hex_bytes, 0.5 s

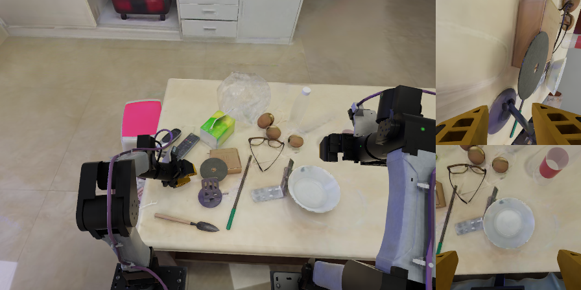R 333 528 347, 3 89 45, 100 0 -7, 93. L -83 776 411, 78 60 19, 57 -80 19, 36. Camera 827, 1 82 57, 100 -1 0

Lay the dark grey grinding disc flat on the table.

8008008008008008000007FE77C8827AD8227B09C5
